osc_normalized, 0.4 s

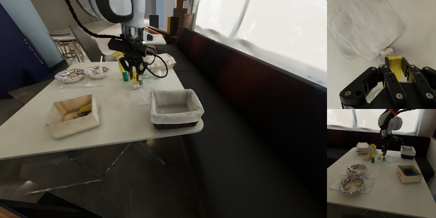R 639 -210 65, -4 12 -99, -16 98 13, 29. Camera 190 -488 329, 70 18 -69, 27 -96 3

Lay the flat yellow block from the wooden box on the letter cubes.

[-0.004, -0.001, -0.058, 0.000, 0.000, 0.000, 1.00]
